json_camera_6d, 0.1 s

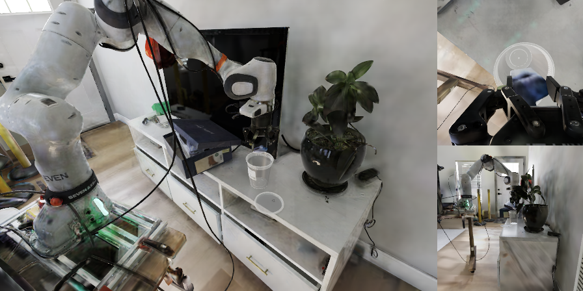R 171 10 875, 8 83 55, 99 -2 -12, 54. Camera 1168, -9 -85 -52
{"arm": {"position": [0.171, 0.010, 0.875], "rotation": [0.085, -0.551, 0.830, 0.993, -0.020, -0.115], "gripper": 0.054}}

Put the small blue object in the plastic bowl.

{"arm": {"position": [0.171, 0.037, 0.891], "rotation": [0.086, -0.554, 0.828, 0.993, -0.020, -0.116], "gripper": 0.013}}
